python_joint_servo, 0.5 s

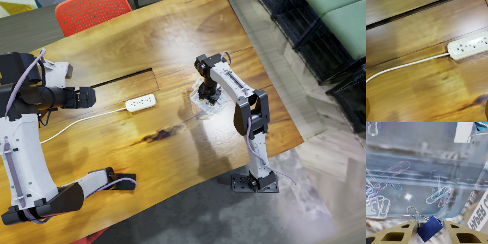R joints 26 138 119 -84 -3 58, 369 -116 44, -21 -4 -98, -51 -85 14, 19. L joints 14 77 98 -85 7 12, 270 355 312, 47 -1 -88, 1 -100 1, 94. Camera 14 -1 855, 30 1 -95, 1 -100 0
right.servo_j([0.456, 2.404, 2.080, -1.460, -0.054, 1.007])
right.gripper.move(0.019)
left.servo_j([0.236, 1.338, 1.712, -1.479, 0.124, 0.203])
left.gripper.move(0.094)

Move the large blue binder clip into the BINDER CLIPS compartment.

right.servo_j([0.444, 2.407, 2.139, -1.497, -0.062, 0.988])
right.gripper.move(0.017)
